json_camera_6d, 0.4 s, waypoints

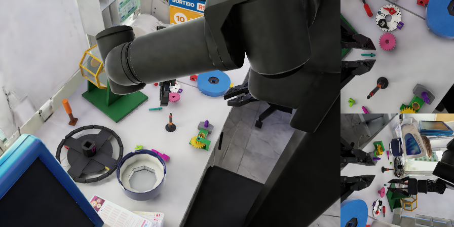R 216 -52 1051, -94 34 -7, -31 -73 61, 25. L -26 -47 1079, -10 64 76, 7 77 -64, 25. Camera 847, 0 -64 -77
{"right": {"position": [0.216, -0.052, 1.051], "rotation": [-0.157, -0.590, -0.792, -0.313, -0.731, 0.606], "gripper": 0.025}, "left": {"position": [-0.026, -0.047, 1.079], "rotation": [0.992, 0.011, 0.124, 0.072, 0.766, -0.639], "gripper": 0.025}}

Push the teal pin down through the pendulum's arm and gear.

{"right": {"position": [0.216, -0.052, 1.052], "rotation": [-0.156, -0.590, -0.792, -0.314, -0.731, 0.606], "gripper": 0.025}, "left": {"position": [-0.026, -0.028, 1.100], "rotation": [0.993, 0.000, 0.122, 0.078, 0.765, -0.639], "gripper": 0.026}}
